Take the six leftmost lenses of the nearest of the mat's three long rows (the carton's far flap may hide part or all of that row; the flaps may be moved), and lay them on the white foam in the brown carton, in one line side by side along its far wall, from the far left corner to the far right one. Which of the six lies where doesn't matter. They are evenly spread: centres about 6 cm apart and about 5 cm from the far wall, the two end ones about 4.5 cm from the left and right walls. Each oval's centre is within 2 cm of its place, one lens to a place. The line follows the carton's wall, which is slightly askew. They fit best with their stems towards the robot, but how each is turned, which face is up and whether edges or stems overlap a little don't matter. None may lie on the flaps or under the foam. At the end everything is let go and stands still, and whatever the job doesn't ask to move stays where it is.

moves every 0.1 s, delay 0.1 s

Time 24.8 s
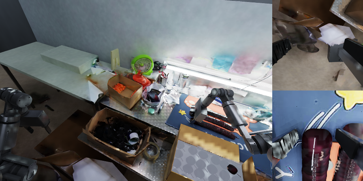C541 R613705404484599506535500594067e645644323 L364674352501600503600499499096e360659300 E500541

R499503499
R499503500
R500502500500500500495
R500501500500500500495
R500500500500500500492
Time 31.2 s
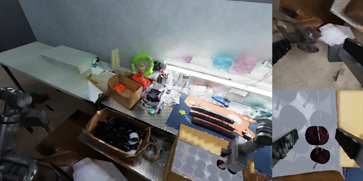C541 R631700326489599509555499584067e709615279 L364674352501600503600499499096e360659300 E500541

R500501498
hold
hold
hold
hold
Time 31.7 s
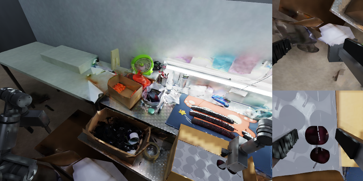C541 R631700326489599508555499584067e708617278 L364674352501600503600499499096e360659300 E500541

R500500508501499500500e498503502
R499499530504499500500e492511508
R499496557509499499500e485521515
R500492577512498498500e477529523
R500489589512499497500e468534529
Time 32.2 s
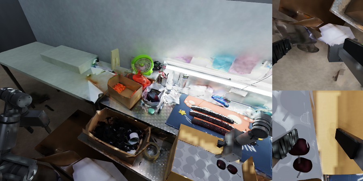C541 R632699344490598518553490584067e703623283 L364674352501600503600499499096e360659300 E500541

R501486593510500497500e459537535
R501485588508500498500e453535537
R500488579505501499500e448532539
R496494565500500500500e442527540
R489502550495499502500e439521540
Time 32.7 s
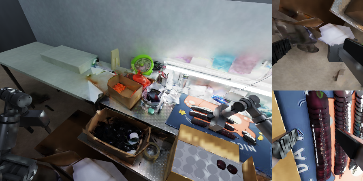C541 R634693391496595531552475582067e679640301 L364674352501600503600499499096e360659300 E500541

R480508532492497503500e441514536
R472511519490495504500e444509531
R467514509489494506500e449504526
R467512502490493506500e458502520
R472510498492494504500e468500514
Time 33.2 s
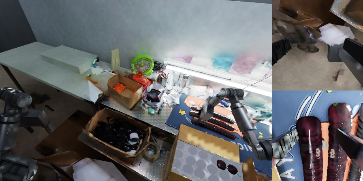C541 R622698404488598514545493589067e650646318 L364674352501600503600499499096e360660300 E500541

R482506498496497503500e482500507
R493501499e494501502
hold
hold
hold
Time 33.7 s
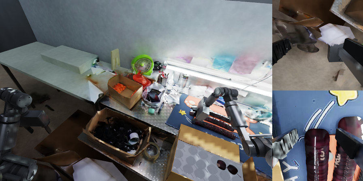C541 R616700403484598508542500591067e642646321 L364674352501600503600499499096e360660300 E500541

hold
R500505499
R501509499
R501509500499501500500
R501505500
R500505500
R500507500
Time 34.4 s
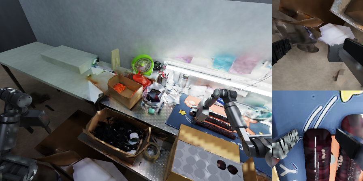C541 R616704403484599507543500590067e642647321 L364674352501600503600499499096e360660300 E500541

R500507499
R500504499
R500502500
R500503500
R500502500500500500495
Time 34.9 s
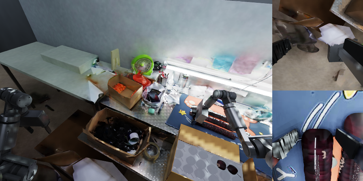C541 R616706403484599507543500590067e641647320 L364674352501600503600499499096e360659300 E500541

R500501500500500500495
R500501500500500500492
R500500500500500499492
R500500500500500499492
R500500500500500500492
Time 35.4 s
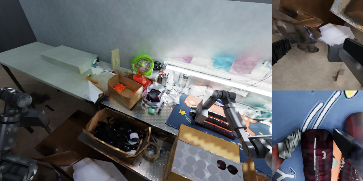C541 R616707403485599507543500590057e641648320 L364674352501600503600499499096e360659300 E500541

R500500500500500500492
R500500500500500500495
R500500500500500500495
R499496500500500500506
R499492500
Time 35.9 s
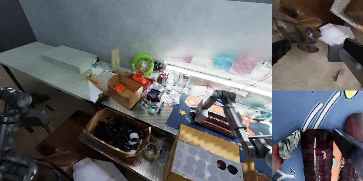C541 R616706403485599507543500590057e641647320 L364674352501600503600499499096e360659300 E500541

R499489501
R499487501
R500493501
hold
hold
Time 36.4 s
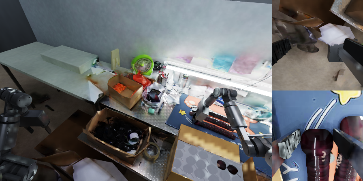C541 R615702403485599507543500590057e642647321 L364674352501600503600499499096e360659300 E500541

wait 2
R503498502502501500500e504501498
R511494505505503498500e513501494
R520490506508505496500e525501489
R524486505511507496500e536500484
R523483500513507496500e544498478
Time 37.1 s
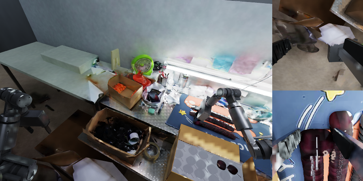C541 R621698405489598518548490587057e650646317 L364674352501600503600499499096e360660300 E500541

R518483491513505497500e551494474
R510488477510503499500e555489470
R502495461507501501500e557483467
R493504444503499502500e556479464
R489512428498499504500e552475464
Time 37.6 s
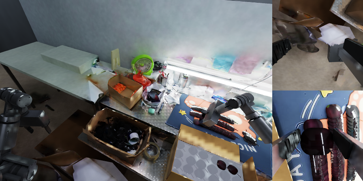C541 R624691393490592537554474580057e678641302 L364674352501600503600499499096e360660300 E500541

R487516414494499505500e548471463
R490518407490499506500e542469466
R493516409488500506500e535469470
R496513416488501504500e527473476
R499508436490501503500e518480482
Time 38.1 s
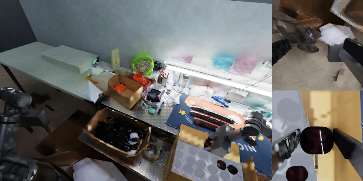C541 R618699346479595523555492583057e700626286 L364674352501600503600499499096e360660300 E500541

R500504462494501502500e510488489
R501501486e504496497
R501500497
hold
hold
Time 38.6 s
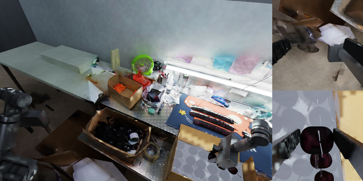C541 R618700332477596516556500583057e705621281 L364674352501600503600499499096e360660300 E500541

hold
R500506500
R501510500
R501508499
R501508499
R501509499
R501508499
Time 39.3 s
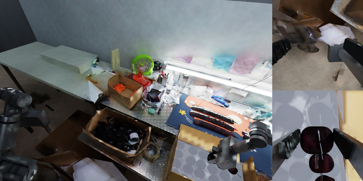C541 R618704332477596516557500582057e705621280 L364674352501600503600499499096e360660300 E500541

R501505500e497507496
R500503500e496507496
R499504498
R500502500500500499514
R500501500500499499510
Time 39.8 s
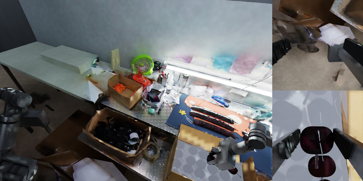C541 R619707332478596516557500582062e704623279 L364674352501600503600499499096e360660300 E500541

R500500500
R500499500
R500493500
R500488500
R500487501
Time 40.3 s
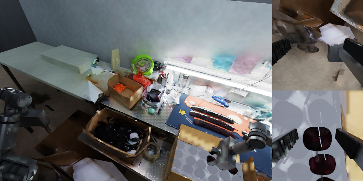C541 R618705331478596515556500583068e704623279 L364674352501600503600499499096e360660300 E500541

R500486501e499502497
R500492501e499503496
hold
hold
hold
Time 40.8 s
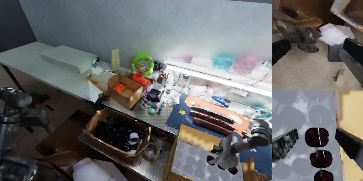C541 R618701332478596516556500583068e703624279 L364674352501600503600499499096e360660300 E500541

R501500508e498503502
R504499530504500498500e492510507
R507495557509500496500e484519514
R509491576510500495500e475526521
R513488587510501495500e466531527
R515486588508501495500e459531532
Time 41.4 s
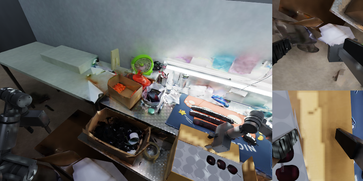C541 R623698360485595528555485582067e694632287 L364674352501600503600499499096e360660300 E500541

R516488581504502495500e453529537
R512490570500501496500e447525540
R504495554496499498500e444519541
R494502538492498501500e445513539
R485505524490496503500e447507536
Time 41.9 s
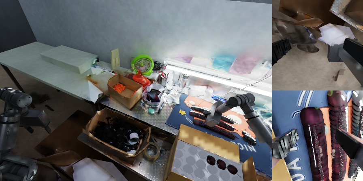C540 R633696397493596528554480582067e671647306 L367676353501600503600499499096e363661300 E500541

R477505514489494504500e451502532
R474506505489494505500e458498526
R476503501492494504500e470497518
R484502500495496503500e482498510
R494501500e493499504
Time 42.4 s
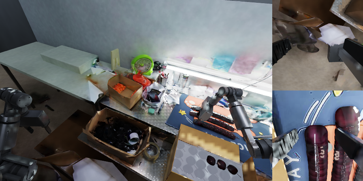C541 R620697401486599509546499589067e646646319 L364674352501600503600499499096e360660300 E500541

R499500500
hold
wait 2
R500504500
R500507501
R500509500
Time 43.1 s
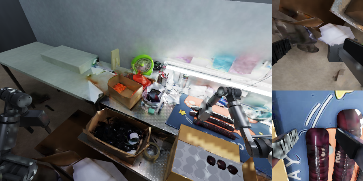C541 R619699402484598508545500589067e645646320 L364674352501600503600499499096e360660300 E500541

R500509500501501499500
R500509500
R500509499
R500505499
R500505500
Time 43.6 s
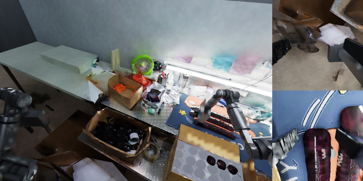C541 R619703402485599509546499589067e644648319 L364674352501600503600499499096e360660300 E500541

R500507500
R500507500
R500504500
R500502500
R500503500
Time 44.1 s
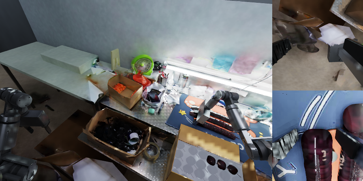C541 R619706402485599509546499589067e644648318 L364674352501600503600499499096e360660300 E500541

R500502500500500500495
R500501500500500500495
R500501500500499500492
R500500499500499500492
R500500500500500500492
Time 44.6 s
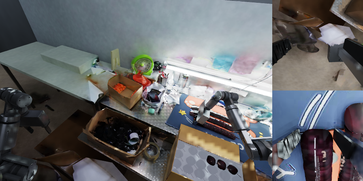C541 R619706402485599509545499589059e644648318 L364674352501600503600499499096e360660300 E500541

R500500500500500500492
R500500500500500500492
R500500500500500500495
R500500500500500500495
R499496500500500500506
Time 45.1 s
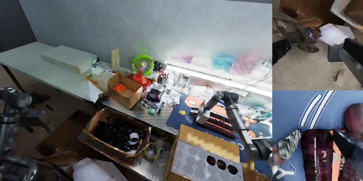C541 R619706402485599509545499589057e644648318 L364674352501600503600499499096e360660300 E500541

R499492500
R499489501
R499487501
R500492501
hold
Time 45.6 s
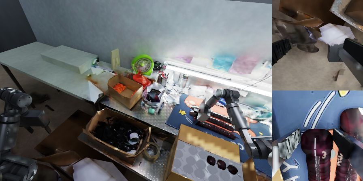C541 R618702402485599508545499589057e644647319 L364674352501600503600499499096e360660300 E500541

hold
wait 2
R501499501500501500500e502500499
R504496501503503499500e509501495
R508492500507505498500e519503488
R509490496508506497500e527503483
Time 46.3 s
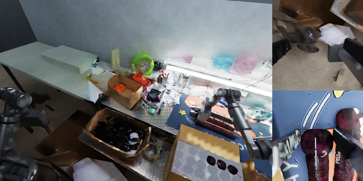C541 R620700402486598513548495587057e648647317 L364674352501600503600499499096e360659300 E500541

R505489490509505498500e533501479
R497490480509504499500e539500475
R491494467507503500500e542497472
R483499453505501502500e543493470
R479505440501500503500e542490470
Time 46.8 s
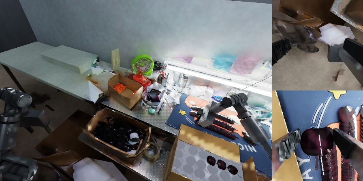C541 R617694391488595529556482581057e667647305 L364674352501600503600499499096e360660300 E500541

R478510428497499504500e539487471
R479512421494498505500e536485472
R483512420492498505500e531485476
R488510427492499503500e525485480
R492507443493499502500e518489487
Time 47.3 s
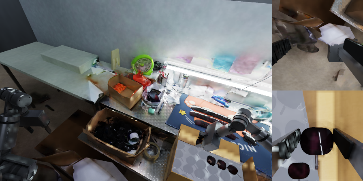C540 R609700350479596521556494583057e689642291 L367676353501600503600499499096e363661300 E500541

R496504466495499502500e510493492
R500502488e504497497
hold
hold
hold
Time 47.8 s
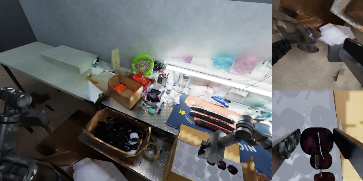C540 R607702338477596515555500584057e694639287 L367676353501600503600499499096e363661300 E500541

hold
R500505500
R500510500
R500509499
R500508499
R500508500501500499500
R500508500
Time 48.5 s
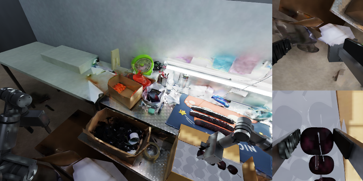C540 R607706338477596515555500583057e694639286 L367676353501600503600499499096e363661300 E500541

R499505500
R500503500e496506495
R500503500e496506494
R499503499499500500514
R500501499500500500510
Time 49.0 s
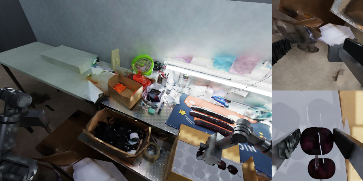C540 R607708338478596516555499583062e693641285 L367676353501600503600499499096e363661300 E500541

hold
R500500500
R500493500
R500488500
R500487501
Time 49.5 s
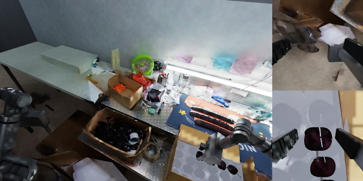C540 R607707338478596516555499583068e693641285 L367676353501600503600499499096e363661300 E500541

R500486501e497503500
R500492501e497504499
hold
hold
hold
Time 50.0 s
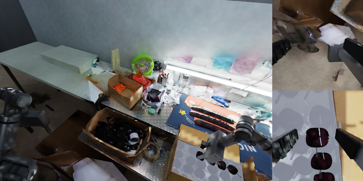C540 R607702338478596516555499583068e692642286 L367676353501600503600499499096e363661300 E500541

R501500506e498502502
R505498525503500498500e493505507
R510496547506500497500e486509513
R515493563506500496500e479512518
R521491571506501495500e473513523
R523489574505501495500e469512526
